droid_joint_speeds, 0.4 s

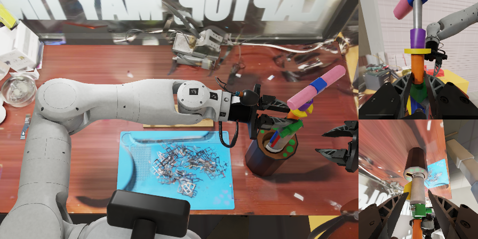R joints 87 -32 -113 -89 -107 10 -69, 362 -376 316, 22 60 -77, -94 34 -1, 51. L joints 4 -75 14 -87 -87 -15 -16, 397 -282 375, 3 -100 0, -100 -3 0, 26. Camera 0 -62 1121, 41 7 -91, 17 -98 0

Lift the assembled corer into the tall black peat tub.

[0.00, 0.00, 0.00, 0.00, 0.00, 0.00, 0.00, 0.37, 0.02, -0.01, 0.02, 0.01, 0.02, -0.03, 0.00, 1.00]
